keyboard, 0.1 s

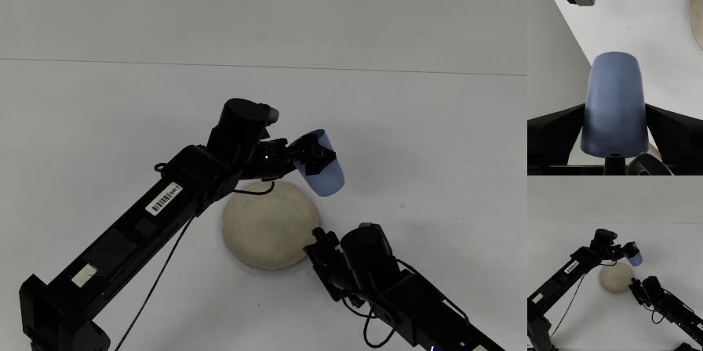R 96 836 318, -48 70 53, -47 -71 53, 41. L 93 678 432, 80 49 35, -59 74 33, 67. Camera 883, 1 86 51, 100 -1 0

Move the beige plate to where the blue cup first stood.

R> w1 x2 L> x40
